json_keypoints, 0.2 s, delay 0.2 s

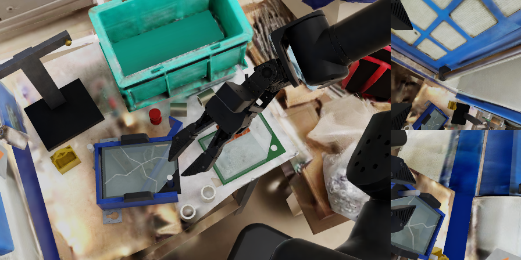R 326 -200 130, 32 79 -52, 93 -37 0, 35. L 265 227 540, 56 -11 -82, -18 -98 1, 108. Camera 178 19 1032, 16 -31 -94, -88 -47 0
{"right": {"points": [288.1, -295.3, 192.9, 300.8, -190.0, 130.4, 351.9, -210.7, 130.3]}, "left": {"points": [197.6, 240.7, 638.3, 253.8, 164.5, 540.7, 276.2, 290.3, 539.1]}}

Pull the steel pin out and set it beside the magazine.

{"right": {"points": [292.4, -279.9, 180.4, 304.6, -174.7, 117.5, 356.3, -195.6, 117.3]}}
